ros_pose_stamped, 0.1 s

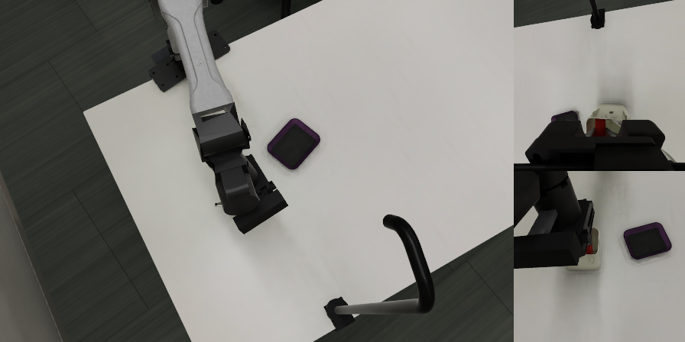R 361 -79 111, 35 17 -92, -8 -97 -21, 17. Camera 569 -225 1041, -23 18 -96, 59 81 1
pose: {position: {x: 0.3609, y: -0.0788, z: 0.1112}, orientation: {x: -0.979, y: 0.057, z: -0.172, w: 0.099}}
gripper: {position: 0.0168}

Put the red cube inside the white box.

pose: {position: {x: 0.3607, y: -0.0779, z: 0.0948}, orientation: {x: -0.978, y: 0.056, z: -0.176, w: 0.097}}
gripper: {position: 0.0017}
